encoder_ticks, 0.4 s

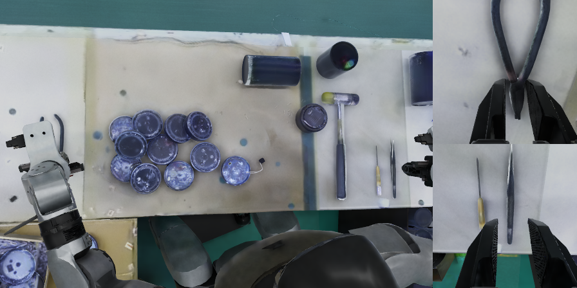R joints 52 -64 -52 -8 62 76 23, 39 -393 69, 11 -2 -99, -33 -94 -2, 25. L joints -46 53 -19 28 -38 73 -18, 321 289 12, 32 -2 -95, -9 -100 -1, 16. Camera 212 137 863, 3 -18 -98, -35 -92 16
2644,1324,1456,1955,2759,2916,2313,25,1525,2652,1831,2367,1618,2881,1842,16

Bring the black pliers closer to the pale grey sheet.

2644,1324,1456,1955,2759,2916,2313,26,1509,2690,1855,2302,1588,2970,1848,0
